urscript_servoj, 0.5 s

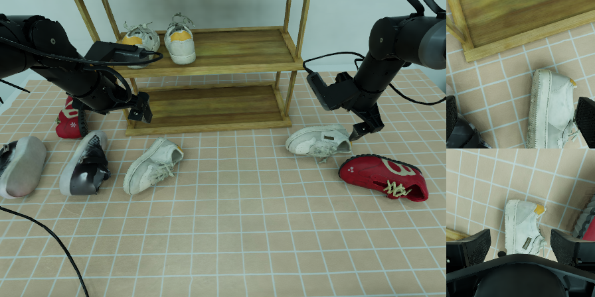R joints 1 112 -89 -3 56 -102, 444 -295 106, 26 -4 -97, -94 -26 -24, 81. L joints -13 97 -80 -5 48 6, 424 180 163, 46 -14 -88, -30 -96 0, 96. Camera 6 -25 496, 68 1 -73, -1 -100 -2
servoj([0.0211, 1.9488, -1.5478, -0.0458, 0.9813, -1.7777]) # right
rq_move(48) # right
servoj([-0.2326, 1.6964, -1.4011, -0.0802, 0.8441, 0.0985]) # left
rq_move(10) # left

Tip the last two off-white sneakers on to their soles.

servoj([0.0224, 1.9602, -1.5455, -0.0466, 1.0028, -1.7685]) # right
rq_move(45) # right
servoj([-0.3685, 2.0012, -1.6989, -0.0466, 1.1674, 0.0725]) # left
rq_move(8) # left
